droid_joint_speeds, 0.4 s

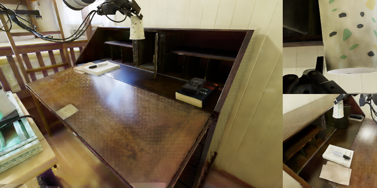R joints -21 1 11 -139 -8 196 6, 662 -96 303, 80 -11 -59, 13 99 -1, 65. Camera 65 -675 283, 65 60 -47, 67 -74 -1

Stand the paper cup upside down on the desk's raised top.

[0.88, 0.01, -0.81, 0.39, 0.25, -0.40, -0.24, 0.23]
